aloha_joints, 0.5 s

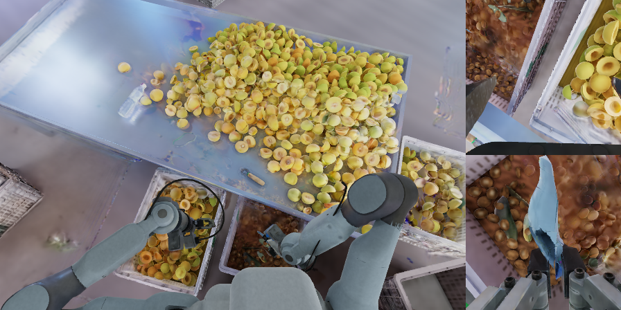R joints -115 -78 57 140 144 4 29, 249 -81 344, 18 13 -98, 67 -74 2, 9. L joints 83 14 -49 -134 3 -33 58, 293 201 467, 9 -30 -95, -12 95 -30, 101. Camera 73 59 1528, 46 2 -89, 0 -100 -2
[1.446, 0.240, -0.858, -2.338, 0.061, -0.568, 1.014, 1.00, -2.009, -1.360, 1.002, 2.449, 2.512, 0.064, 0.507, 0.09]

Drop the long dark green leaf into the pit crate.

[1.446, 0.240, -0.858, -2.338, 0.061, -0.568, 1.014, 1.00, -2.264, -1.346, 1.031, 2.309, 2.416, 0.035, 0.635, 0.48]
